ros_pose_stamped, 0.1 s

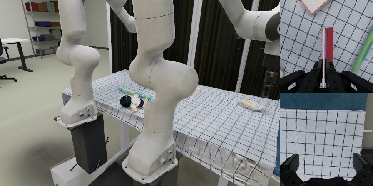R 371 -524 235, 0 0 -100, -100 -9 0, 85. L 523 191 218, 3 2 -100, -92 -38 -4, 4. Camera -482 -571 520, 70 60 -39, 65 -76 0
right_pose: {position: {x: 0.3707, y: -0.5244, z: 0.2351}, orientation: {x: 0.737, y: -0.676, z: 0.001, w: 0.001}}
right_gripper: {position: 0.0847}
left_pose: {position: {x: 0.5233, y: 0.1910, z: 0.2183}, orientation: {x: -0.832, y: 0.555, z: -0.008, w: 0.017}}
left_gripper: {position: 0.0037}

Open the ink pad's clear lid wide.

right_pose: {position: {x: 0.3706, y: -0.5242, z: 0.2350}, orientation: {x: 0.737, y: -0.676, z: 0.001, w: 0.001}}
right_gripper: {position: 0.0850}
left_pose: {position: {x: 0.5263, y: 0.1898, z: 0.2189}, orientation: {x: -0.832, y: 0.554, z: -0.008, w: 0.015}}
left_gripper: {position: 0.0000}
